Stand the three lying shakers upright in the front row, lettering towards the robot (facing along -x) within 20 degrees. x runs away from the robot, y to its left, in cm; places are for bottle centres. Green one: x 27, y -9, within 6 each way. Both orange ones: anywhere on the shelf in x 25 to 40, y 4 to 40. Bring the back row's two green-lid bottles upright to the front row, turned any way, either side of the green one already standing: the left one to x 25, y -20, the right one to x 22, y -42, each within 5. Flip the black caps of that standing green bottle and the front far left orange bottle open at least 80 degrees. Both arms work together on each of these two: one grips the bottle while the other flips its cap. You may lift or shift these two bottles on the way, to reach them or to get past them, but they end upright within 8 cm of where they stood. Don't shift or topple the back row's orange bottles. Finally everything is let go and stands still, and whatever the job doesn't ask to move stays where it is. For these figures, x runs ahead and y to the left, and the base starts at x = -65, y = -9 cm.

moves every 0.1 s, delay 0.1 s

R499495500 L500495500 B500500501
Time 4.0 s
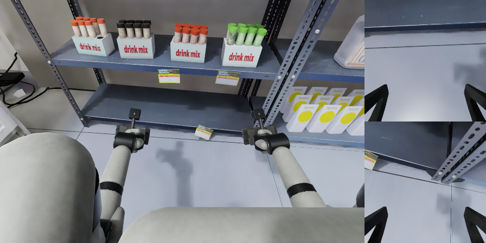C546 R583655386512565575597478504089e574602268 L446656386489567574598519498089e454602269

R498489500 L501491498
R497474499499500501500 L502478497499500500500
R496466496 L501470495498501499500
R494455497498499502500 L502460495498501499500
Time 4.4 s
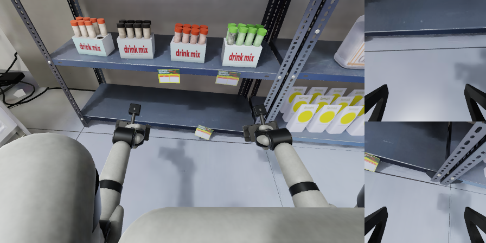C546 R581645386511565575597478505089e575601268 L447646387490566574598518497089e453602269

R495451496497499502500 L502455494497501499500e496499500
R496448497498499502500 L502451495497501499500e497498504
R495444500500499502500 L502451496
R495443500499499502500 L504449498499501499500
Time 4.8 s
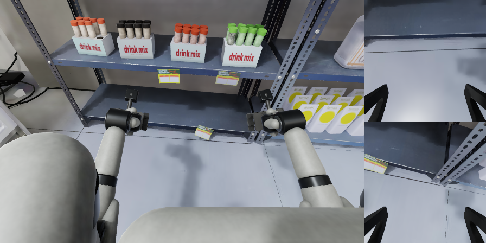C546 R579626384508569572598481506089e578599270 L448627384491570571599517496089e451601270

R494444499498498502500 L504448498498502498500
R494443500 L504448498498502498500
R494443499500499501500 L503447498
R493444498499499502500 L504448497499502499500
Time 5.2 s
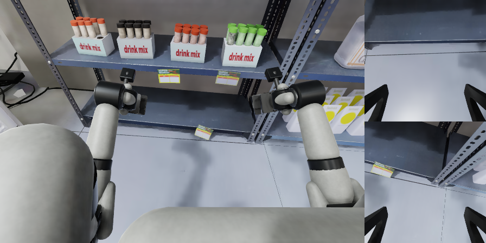C546 R578604382507571570598483508089e581594277 L450606383494571570599514494089e448596277

R493442499499499503500 L505448498
R492441501501496503500 L504446499499501499500
R502460499499500500500e513465508 L497467498e487467507
R505456501501500499500 L495465498499501501500
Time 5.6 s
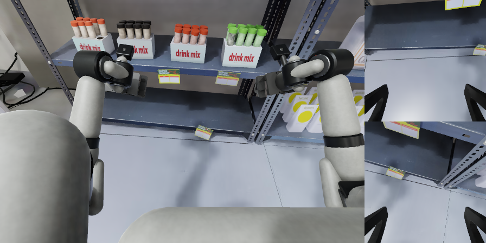C546 R577587382502571570598486511089e586586282 L453589382498571571599511492089e445589282

R498472498498501500500 L499477497497500500500
R496464498500498501500 L500468497499502500500
R498471499499499500500 L500475496497499501500
R497482498497502500500 L500486497496499501500
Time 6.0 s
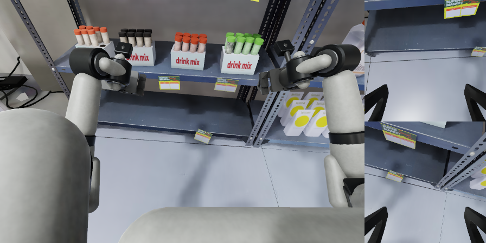C546 R577586380499572569598488513089e589585282 L455589380499572570599511490089e445588281

R499470499499500500500 L501474497498501500500
R494475497497501501500 L503479496497500499500
R497464498500498501500 L502468497499502499500
R497470498499499501500 L502475496497500500500
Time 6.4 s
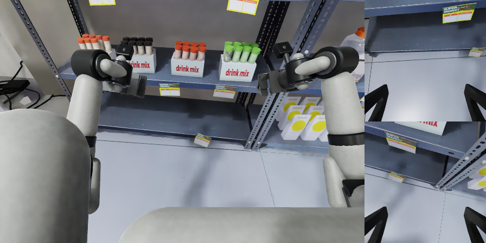C546 R579591377498572569598489514089e593589279 L459594376500573569599510490089e449591277

R497483497496502500500 L500486497497499501500
R498471499499499500500 L501473496497499500500
R495475498498499501500 L503480496497500499500
R497483498497502500500 L501487498
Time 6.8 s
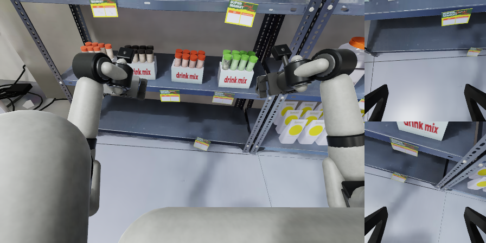C547 R574591377497573568598490515089e588588279 L455595377500574568599509490089e445590278

R497471498499499501500 L503473497
R494476496497500501500 L502481496497501500500
R497464498500498501500 L503467496497501499500
R498471499499500500500 L502474497
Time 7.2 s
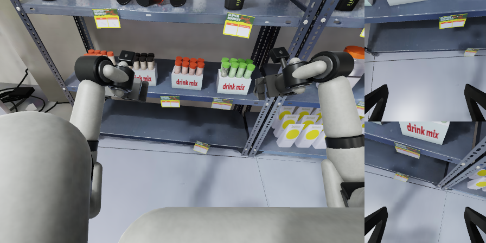C546 R574591379497574567599491515089e587586281 L457595379502575567599508488089e445588280

R497482498497502499500 L500486498
R498470498499500500500 L501473497
R494474497497500501500 L500480495
R497464498500498501500 L502467496497501500500
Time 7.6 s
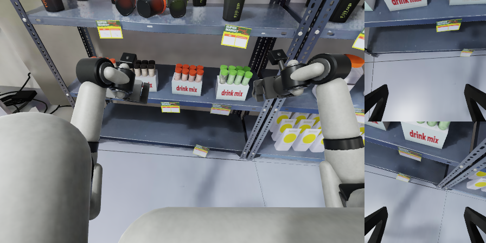C546 R573593379496575566599492515089e587587281 L457597379502575566599507488089e445589280

R498471498499500501500 L501475497
R498483498497502500500 L500487498
R498471499499499500500 L501473498
R495474497497501501500 L500480495e502472497
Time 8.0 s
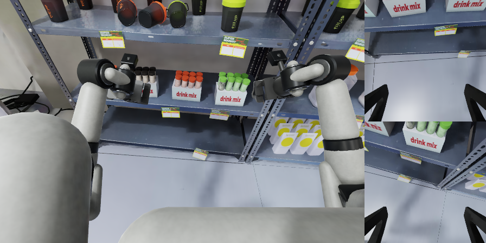C546 R569597376497576565599493514089e581590278 L454601378504576565599507486089e440592279

R496464498500498502500 L502466496498501499500
R497471498499499501500 L502474497
R498482497496502499500 L500486498
R499470499499500500500 L499474498
